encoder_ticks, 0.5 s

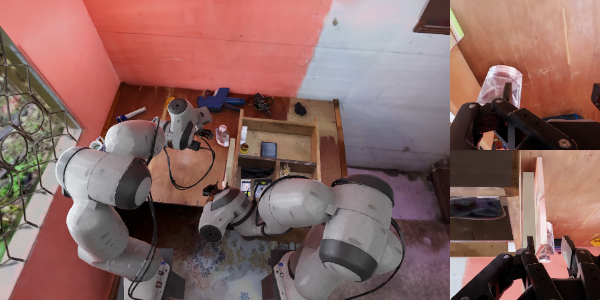R joints 63 -10 -1 -158 -80 136 137, 304 1 157, 74 -8 -67, 11 99 1, 36. L joints -16 8 -3 -135 -5 160 8, 551 108 150, 26 -13 -96, 37 93 -2, 88. Camera -134 -18 1224, 49 1 -87, 1 -100 0
2760,1935,2035,247,1135,3595,3605,36,1865,2144,2011,513,1990,3866,2139,88

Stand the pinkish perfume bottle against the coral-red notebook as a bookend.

2833,1856,2095,212,1278,3521,3569,36,1850,2187,1976,532,1966,3963,2186,88
